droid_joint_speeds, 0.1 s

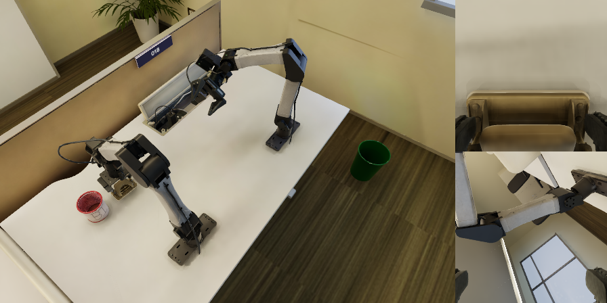R joints 22 87 69 -40 -78 71, 231 -39 277, -27 95 -18, -57 -30 -76, 81. L joints 1 111 75 -48 0 6, 375 320 40, 11 1 -99, -8 -100 -2, 74. Camera -343 553 1095, 36 -47 -81, -79 -61 0

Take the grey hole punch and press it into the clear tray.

[0.00, 0.00, 0.00, 0.00, 0.00, 0.00, 0.00, 0.01, -0.40, 0.00, 0.01, 0.02, 0.01, 0.09]
